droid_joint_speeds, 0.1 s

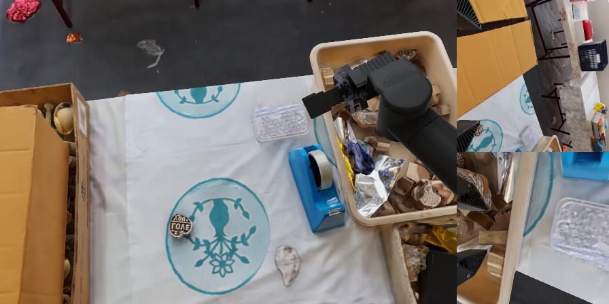R joints -74 -41 82 -68 23 12 64, 652 -309 111, 34 -13 -93, 89 35 28, 53. L joints 63 49 119 -136 84 74 -43, 269 430 451, 75 -33 -57, -40 -92 0, 108. Camera 207 10 949, 35 -3 -94, -7 -100 0

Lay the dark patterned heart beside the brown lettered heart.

[0.00, 0.03, 0.00, 0.04, 0.00, -0.02, -0.01, 0.50, 0.00, 0.00, 0.00, 0.00, 0.00, 0.00, 0.00, 0.00]
